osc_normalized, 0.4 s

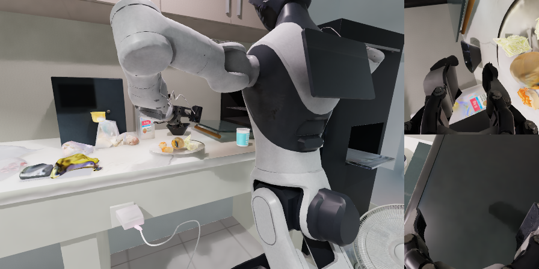R 459 -348 407, 79 20 -58, 25 -97 0, 120. L 318 270 140, 62 -70 -36, -22 28 -93, 30. Camera -527 583 279, 88 -42 -22, -43 -90 0

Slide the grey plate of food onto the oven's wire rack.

[0.000, 0.000, 0.000, 0.000, 0.000, 0.000, -1.00, -0.258, 0.272, -0.024, 0.019, 0.034, 0.199, 0.52]
